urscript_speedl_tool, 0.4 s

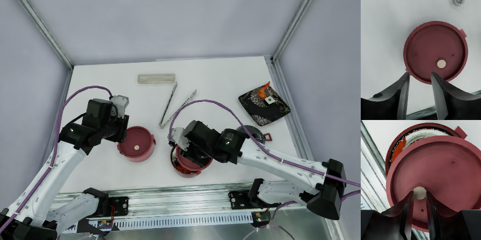R 43 732 230, -46 87 16, 35 1 94, 20. L -234 706 324, 17 81 56, 95 1 -31, 34. Camera 876, -1 88 47, 100 1 0

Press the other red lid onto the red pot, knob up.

speedl(in_tool([0.029, -0.023, 0.033, -0.03, 0.15, -0.01]), a=5) # right
rq_move(255) # right
speedl(in_tool([0.000, 0.000, 0.000, 0.00, 0.00, 0.00]), a=5) # left
rq_move(159) # left
